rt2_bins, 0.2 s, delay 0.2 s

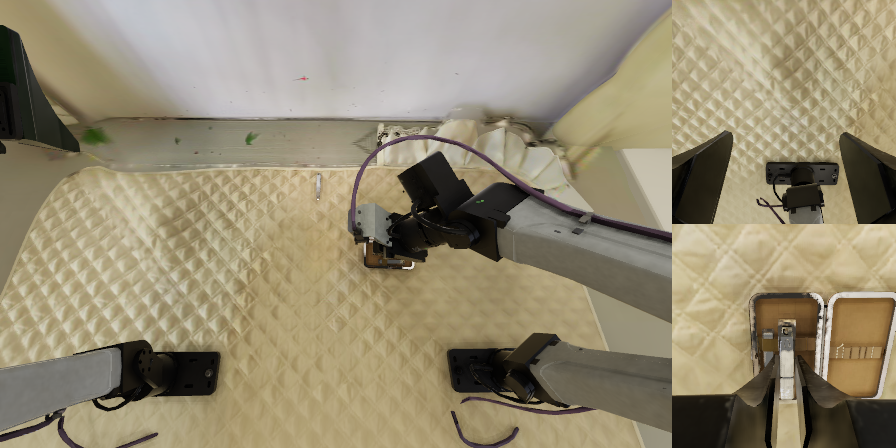R 218 -115 40, 6 50 -87, 100 -6 3, 12. L 276 359 308, 48 0 -88, 1 -100 0, 87. Camera 60 0 563, 39 -1 -92, -1 -100 1

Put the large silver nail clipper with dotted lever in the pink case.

0 128 128 128 128 128 128 255 128 128 128 128 128 128 0
